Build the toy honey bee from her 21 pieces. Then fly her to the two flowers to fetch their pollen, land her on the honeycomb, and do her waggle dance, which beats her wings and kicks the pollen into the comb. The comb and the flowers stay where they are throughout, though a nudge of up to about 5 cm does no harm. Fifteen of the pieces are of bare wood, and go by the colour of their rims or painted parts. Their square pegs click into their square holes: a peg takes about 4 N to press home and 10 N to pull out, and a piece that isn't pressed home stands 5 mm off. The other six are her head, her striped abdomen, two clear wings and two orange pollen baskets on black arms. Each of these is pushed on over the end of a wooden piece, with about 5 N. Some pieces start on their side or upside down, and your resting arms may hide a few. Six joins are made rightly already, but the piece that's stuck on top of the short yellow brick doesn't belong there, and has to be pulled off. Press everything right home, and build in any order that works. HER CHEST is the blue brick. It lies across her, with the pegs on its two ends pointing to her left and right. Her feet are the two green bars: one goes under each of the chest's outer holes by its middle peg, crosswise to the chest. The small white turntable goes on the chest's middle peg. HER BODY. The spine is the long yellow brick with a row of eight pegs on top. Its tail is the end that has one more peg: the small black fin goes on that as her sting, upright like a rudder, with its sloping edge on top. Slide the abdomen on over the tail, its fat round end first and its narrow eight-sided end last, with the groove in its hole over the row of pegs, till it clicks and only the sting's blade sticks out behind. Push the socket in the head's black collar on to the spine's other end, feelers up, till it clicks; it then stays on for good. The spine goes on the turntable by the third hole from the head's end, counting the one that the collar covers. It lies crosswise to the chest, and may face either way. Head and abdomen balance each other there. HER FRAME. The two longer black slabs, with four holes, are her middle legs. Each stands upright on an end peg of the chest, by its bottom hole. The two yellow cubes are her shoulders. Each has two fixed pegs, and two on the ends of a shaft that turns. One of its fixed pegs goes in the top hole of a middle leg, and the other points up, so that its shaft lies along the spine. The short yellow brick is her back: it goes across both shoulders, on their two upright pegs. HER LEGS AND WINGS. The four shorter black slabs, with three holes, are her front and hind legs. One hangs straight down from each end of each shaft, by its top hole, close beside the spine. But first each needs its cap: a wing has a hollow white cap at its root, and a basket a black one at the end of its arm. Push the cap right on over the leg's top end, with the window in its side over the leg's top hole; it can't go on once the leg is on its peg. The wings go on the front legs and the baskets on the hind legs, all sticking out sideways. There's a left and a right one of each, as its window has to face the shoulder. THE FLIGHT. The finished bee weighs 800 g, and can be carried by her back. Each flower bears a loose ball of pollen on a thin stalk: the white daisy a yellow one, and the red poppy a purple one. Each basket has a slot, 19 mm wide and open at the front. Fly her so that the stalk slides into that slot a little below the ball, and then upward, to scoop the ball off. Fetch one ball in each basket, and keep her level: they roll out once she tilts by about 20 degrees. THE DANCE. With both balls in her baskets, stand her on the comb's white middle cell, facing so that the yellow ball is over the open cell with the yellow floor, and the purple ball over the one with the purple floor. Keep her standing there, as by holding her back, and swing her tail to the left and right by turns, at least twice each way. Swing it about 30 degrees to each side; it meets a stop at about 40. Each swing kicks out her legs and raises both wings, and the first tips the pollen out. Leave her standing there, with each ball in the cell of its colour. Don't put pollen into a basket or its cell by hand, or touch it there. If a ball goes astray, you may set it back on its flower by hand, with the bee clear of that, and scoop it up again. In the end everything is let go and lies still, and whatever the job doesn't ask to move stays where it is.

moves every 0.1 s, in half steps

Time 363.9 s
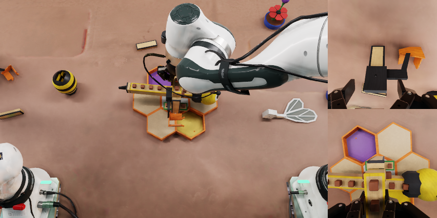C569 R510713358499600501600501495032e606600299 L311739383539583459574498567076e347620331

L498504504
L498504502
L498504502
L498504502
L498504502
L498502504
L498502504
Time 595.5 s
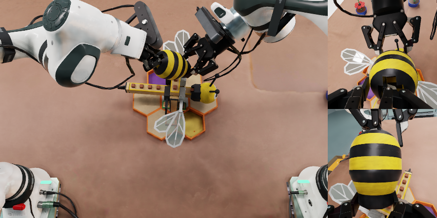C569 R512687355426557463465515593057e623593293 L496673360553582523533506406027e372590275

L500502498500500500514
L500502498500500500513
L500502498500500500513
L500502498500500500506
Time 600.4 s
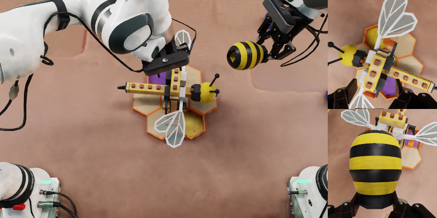C569 R576686368458588479470509595057e635589273 L504691355514599493403512478069e398595290

L522524522512534516500
L518524520514536516500
L516518520512526512500
L518518518510524512500
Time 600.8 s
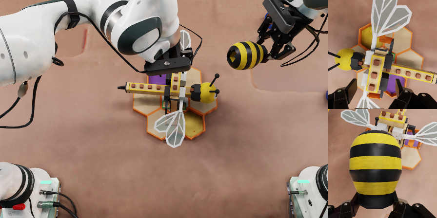C569 R576686368458588479470509595057e635589273 L506693356509599494401509492069e402597292

L516518518510526512500
L516520520512530514500
L518522520512528514500
L518518518510520512500
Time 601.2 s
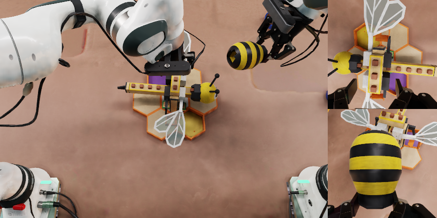C569 R576686368458588479470509595057e635589273 L506695356505600496400506504069e404598292

L516514518508514510500
L512510518508508508500
L508506518508506506500
L506506516506506506500
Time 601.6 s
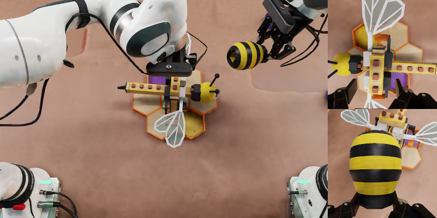C569 R576686368458588479470509595057e635589273 L507696356504600497400504507069e406599293

L508504516506506506500
L508506512504504506500
L508506510
L506506506
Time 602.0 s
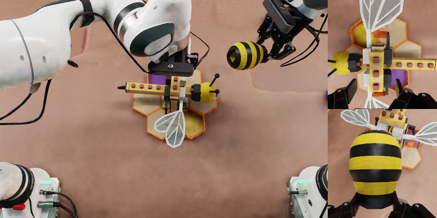C569 R576686368458588479470509595057e635589273 L508697358502600499400502509069e408600293

L502502504
hold
L496496498
L496496498
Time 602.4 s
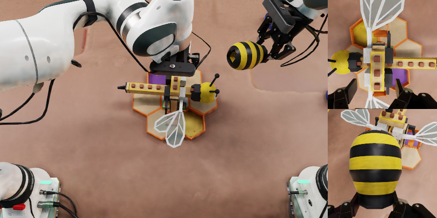C569 R576686368458588479470509595057e635589273 L509697358501600499400501509069e409600294

L496496498
L496498498
L496498498
L496498498
L496498498
L496498498
L496498498
L496498498
L496498498
L496498498
L496500498
L496502498
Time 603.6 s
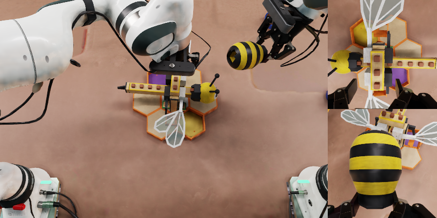C569 R576686368458588479470509595057e635589273 L508696359501600499400501509069e408600294

L496502498
L498504498
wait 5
L506520496502502500500
L510540494502504502500
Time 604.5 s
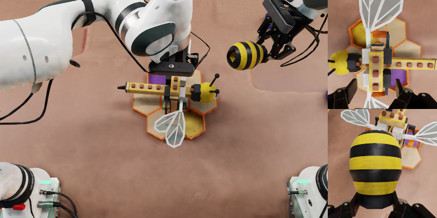C569 R576686368458588479470509595057e635589273 L508697358501600499400501509069e408600294

L510554494
L510562500
L510562506
L512558510
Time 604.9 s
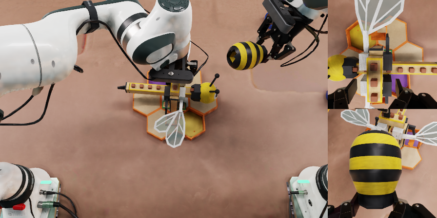C569 R576686368458588479470509595057e635589273 L508703356500600499400500510069e409600294

L512548510
L512540510
L512534510
L512530510
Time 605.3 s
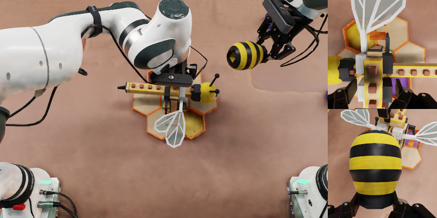C569 R576686368458588479470509595057e635589273 L507709356500600499400500510069e411602294

L512528510
L512528510
L512530510
L512526510
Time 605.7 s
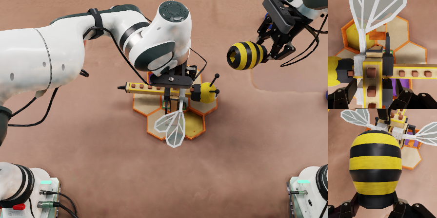C569 R576686368458588479470509595057e635589273 L507711356500600499400500510069e411602295

L512522510
L512516510
L512514510
L512510510
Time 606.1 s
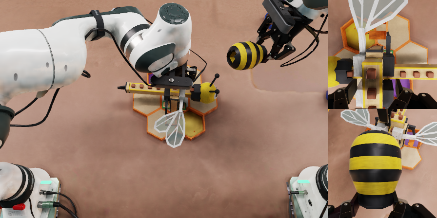C569 R576686368458588479470509595057e635589273 L508713356500600499400500510069e412602295

L510508508
L508502508
L508498506
L506496506
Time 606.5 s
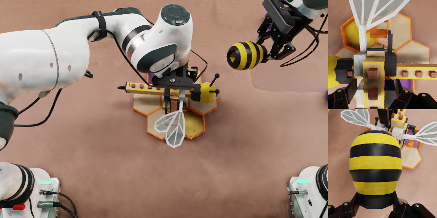C569 R576686368458588479470509595057e635589273 L509714357500600500400500510069e413603295

L504496502
hold
hold
L496500498
